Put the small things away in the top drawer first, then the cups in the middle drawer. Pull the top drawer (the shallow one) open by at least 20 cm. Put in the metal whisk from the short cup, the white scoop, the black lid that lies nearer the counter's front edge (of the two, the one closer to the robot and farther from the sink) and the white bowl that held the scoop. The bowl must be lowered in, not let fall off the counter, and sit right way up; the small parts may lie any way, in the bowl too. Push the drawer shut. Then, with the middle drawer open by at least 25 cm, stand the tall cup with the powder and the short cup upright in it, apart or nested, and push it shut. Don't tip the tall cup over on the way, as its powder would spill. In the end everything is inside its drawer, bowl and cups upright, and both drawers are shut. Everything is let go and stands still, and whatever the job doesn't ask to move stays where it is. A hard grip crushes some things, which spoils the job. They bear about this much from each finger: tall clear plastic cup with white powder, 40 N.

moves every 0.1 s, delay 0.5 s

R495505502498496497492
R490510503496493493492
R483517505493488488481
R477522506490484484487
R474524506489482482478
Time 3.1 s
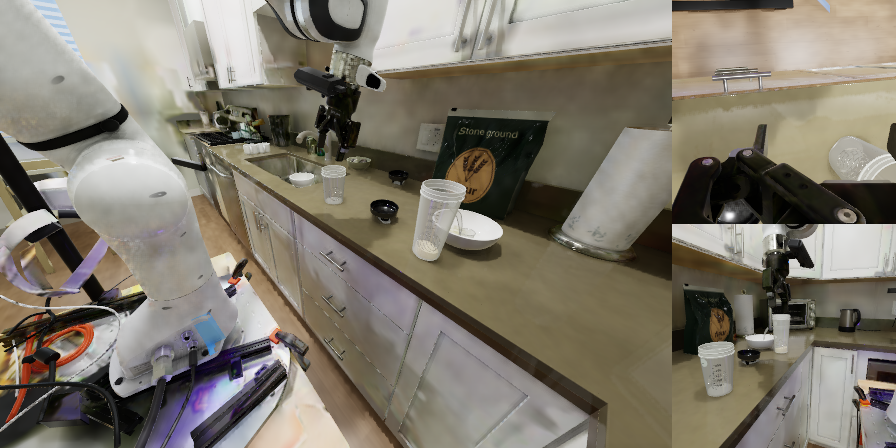C530 R493532401474596508441478578087e421441320

R473525505489482481488
R475526503490482480481
R477528501490483480491
R479532500491483480487
R481534499491482480495
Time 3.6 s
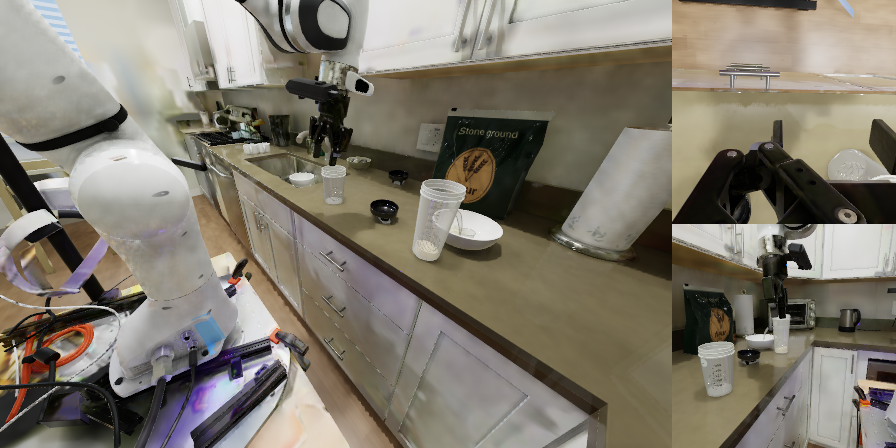C530 R490536403480598500432486572067e420441321

R483538499491482480494
R485541499491482480500
R487544500491483480500
R488546501491483481500
R492535502494488487500
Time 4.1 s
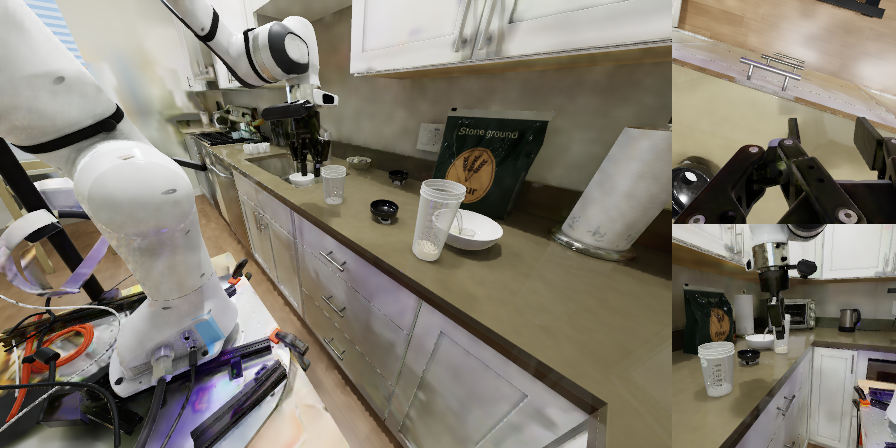C530 R479548406507598483416515551044e415441322

R492536503494488487500
R494537504494487486500
R496530504495489489500
R494536502494488488500
R497540501493487487500
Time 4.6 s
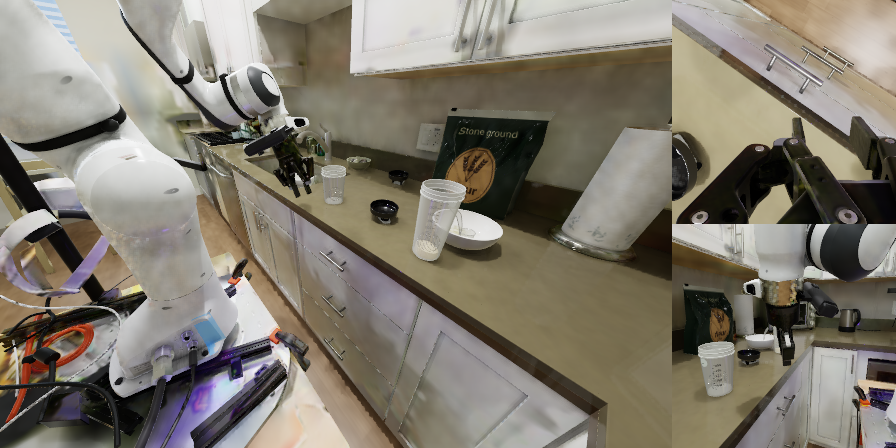C530 R473563406535591476413541528040e414441326

R499532501495490490500
R501536496494489489500
R507537493493488487500
R507528495495490489500
R509533491495490489500
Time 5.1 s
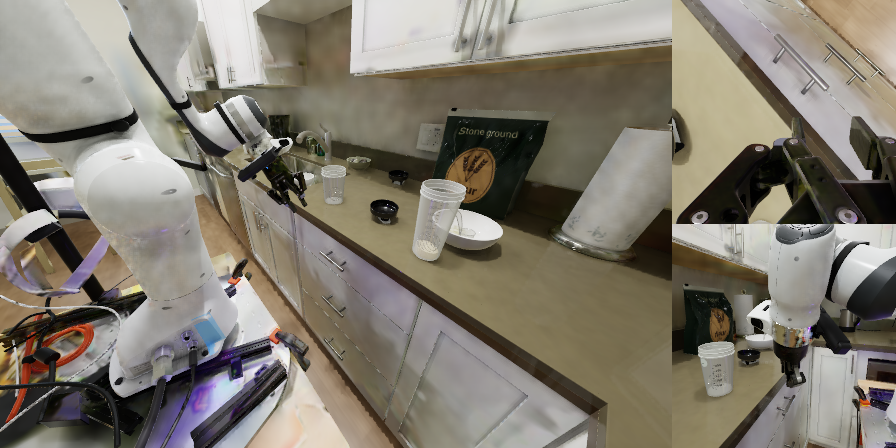C530 R471574406551583476417555511040e418441334

R514533488494489488500
R514528489495490488500
R516531485495490489500
R519530483495489488500
R522529482495489488500
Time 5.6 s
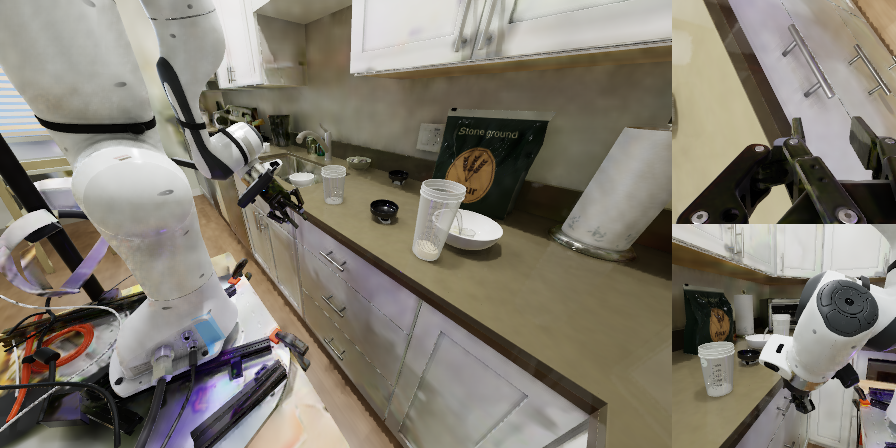C530 R471587404568571480427568491040e430444349

R516522486497492491500
R513519488498494493500
R513514491498494493500
R514511492499494492500
R512510492499494493500
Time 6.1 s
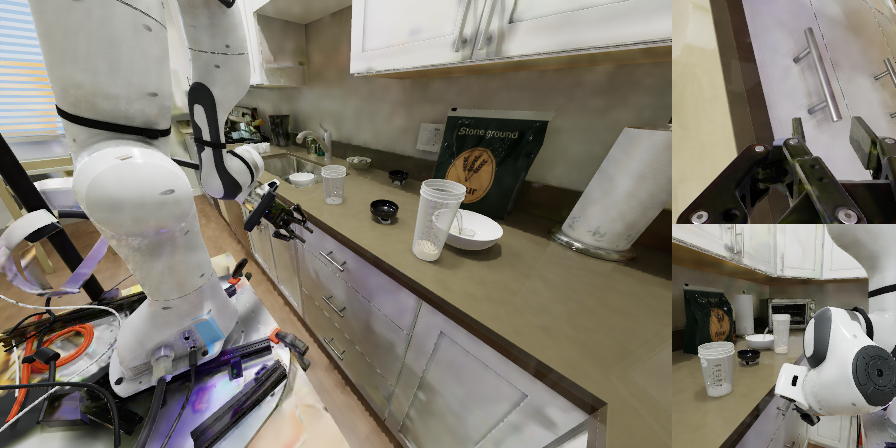C530 R477597400578560485438575477040e441449360

R510509493499495494500
R509507494500496495500
R508506495500496495500
R508505496500496495500
R508504496500496495500
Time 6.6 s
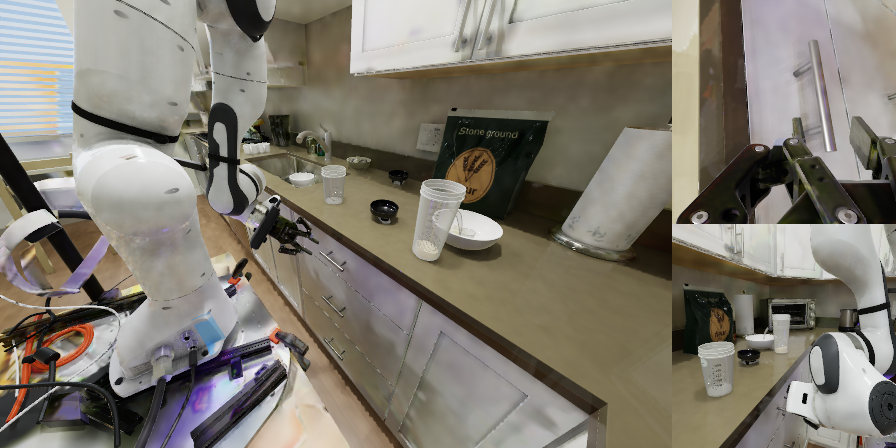C530 R483605394585552490448579467040e449457370

R507504496501496495500
R506502498501497496500
R504500499501498497500
R503498500502499498500
R503497502502499498500
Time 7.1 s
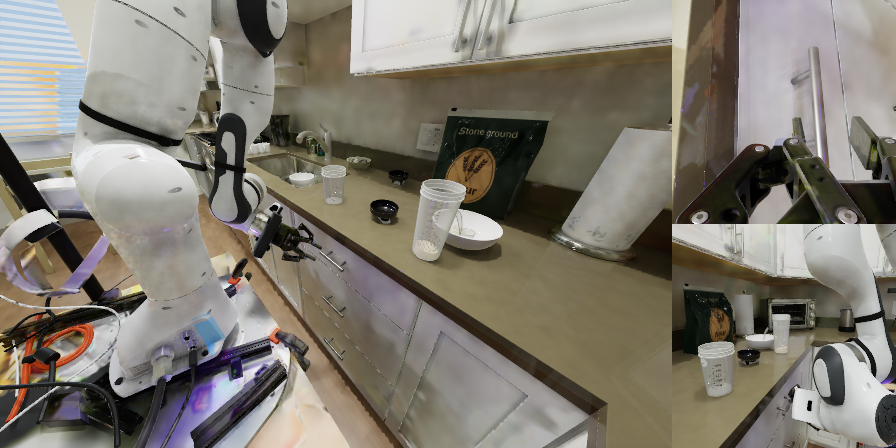C530 R485608392587549492452580463040e452461373

R503497502502499498500
R503497502502499498500
R503497501
R502498501
hold
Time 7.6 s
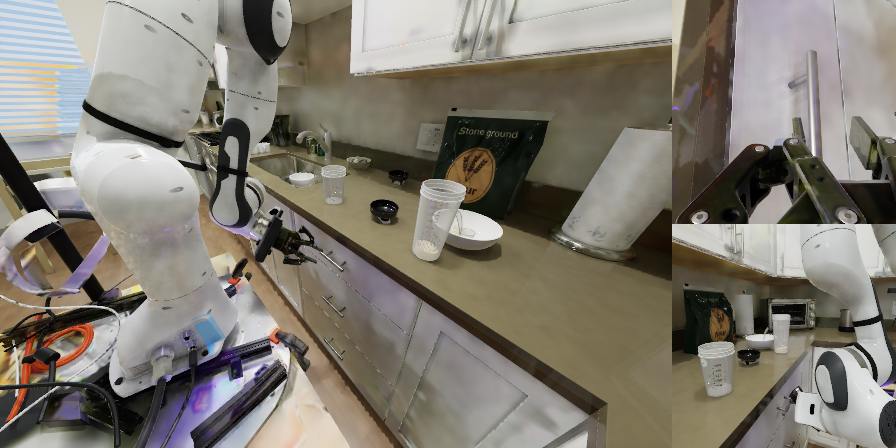C530 R486609390588547493454580461040e453463376

hold
hold
hold
R508506500
R516512501
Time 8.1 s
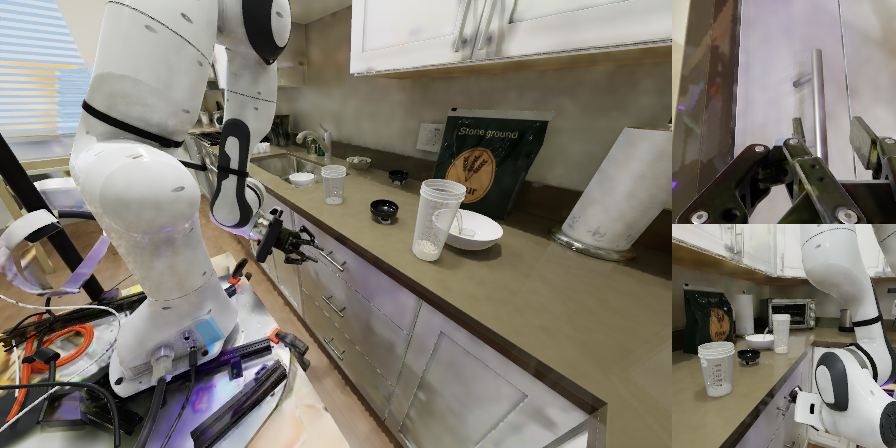C530 R487609391589546495456582463040e453463376

R523518501
R525522501
R524523501
R522522501
R515518500
R509513500
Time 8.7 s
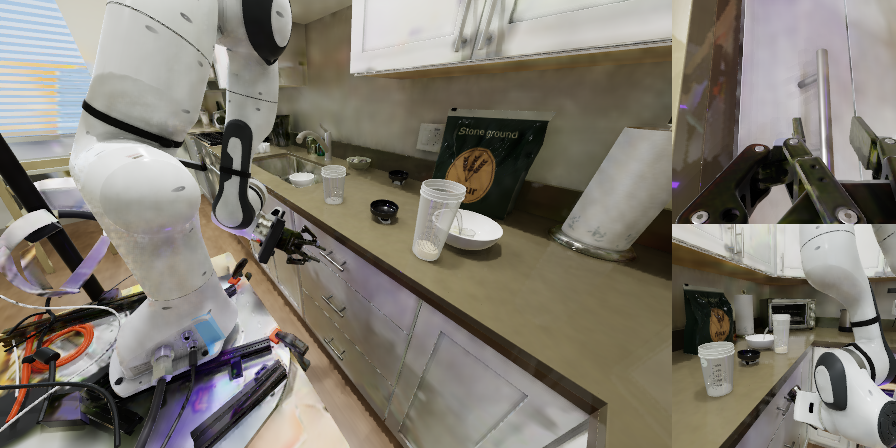C530 R490609391589545496457582462040e454464376

R504510500500502502460
R501507501500501502460
R501506501500501501463
R501505500500501501473
R501505500500502501483
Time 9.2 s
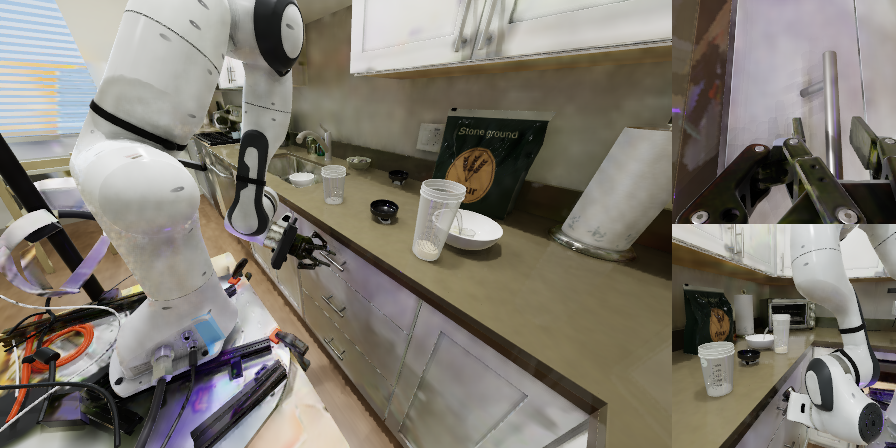C530 R497614391590544497458582462040e458468378

R502504501500501501488
R502504501500501501488
R502504501500501501488
R502504501
R502504501
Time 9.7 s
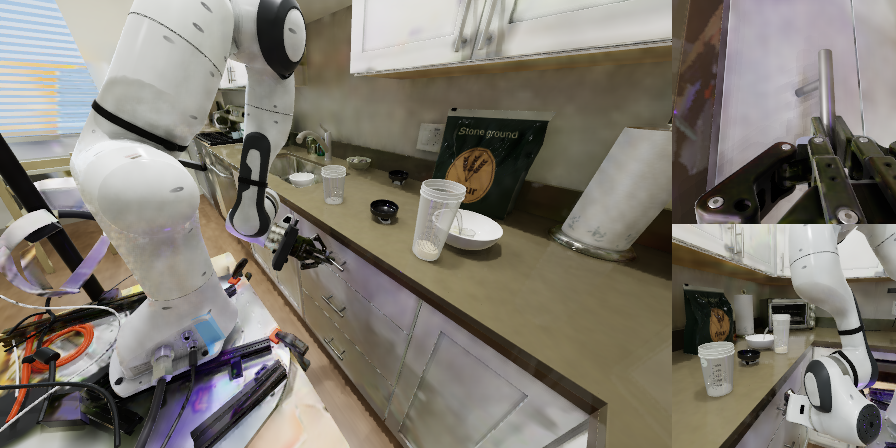C530 R497615391589545496458582462012e459469379

R502504501
R502504501
R495504495
R489504489499501502490
R478504480496501505490
R467504471493501509490
R456504462490502513490
R447504454487502516490
R449504456487502516490
R448504455486501517490
R450504458486501517490
R454504461486501517490
R458504464488501515490
R463504468489500514490
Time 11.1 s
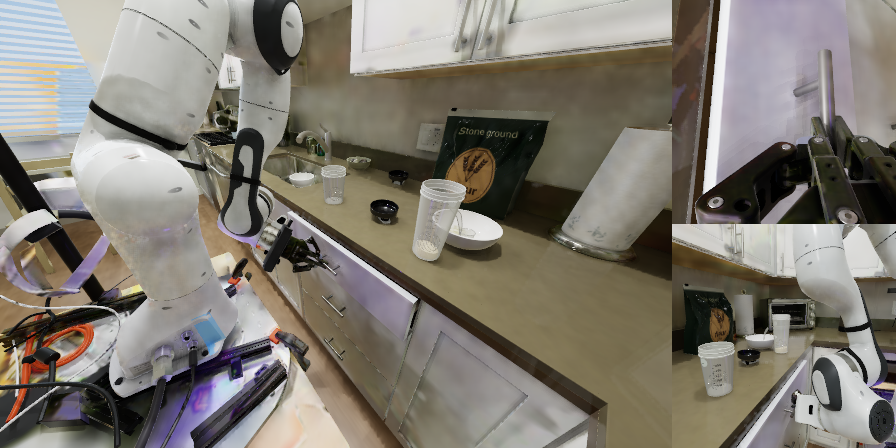C530 R492615387587548494454579459012e458467377

R468504472490500512490
R474504478492501510490
R483504485493501509490
R489503490494501507490
R493503494495501507490
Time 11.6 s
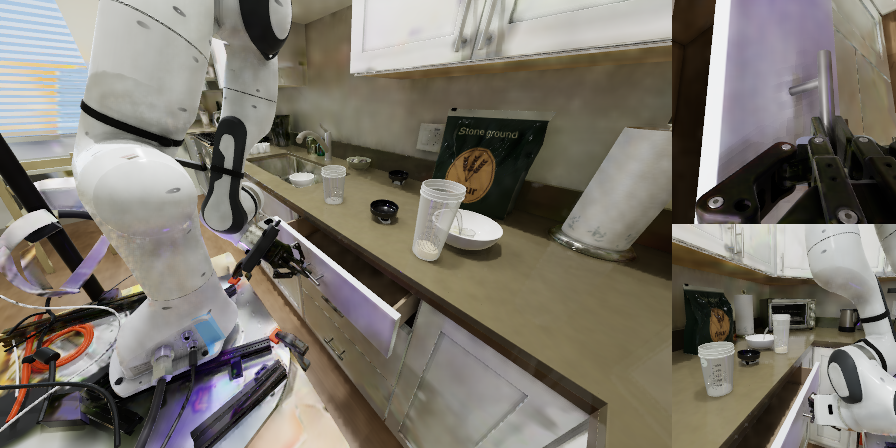C530 R479616375580558488444567451012e454461373

R495503495495501506490
R498503497495501505490
R500503499496501505490
R501503500496501505490
R500503500496501505516
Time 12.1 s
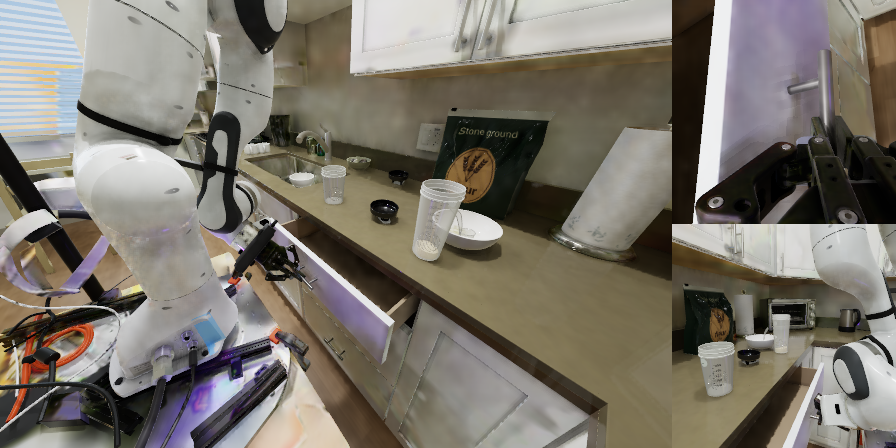C530 R475616372577562485441561448012e452459371

R500503499496501504516
R500503499496501504516
R500502499497501503507
R499502499497500503500
R499500498497500502500
